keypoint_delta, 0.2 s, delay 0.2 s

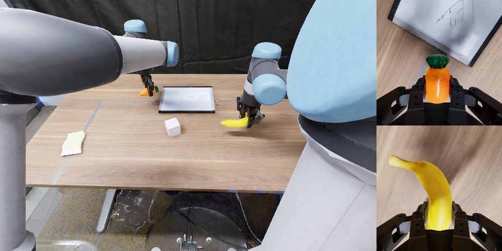R 224 532 513, 0 100 -1, 44 0 -90, 34. L -197 527 718, 0 100 1, 48 0 -88, 32. Camera 616, -1 73 68, 100 1 0

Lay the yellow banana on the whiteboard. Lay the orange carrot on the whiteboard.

R500500500515500470485500530 L602505546485499526516500470
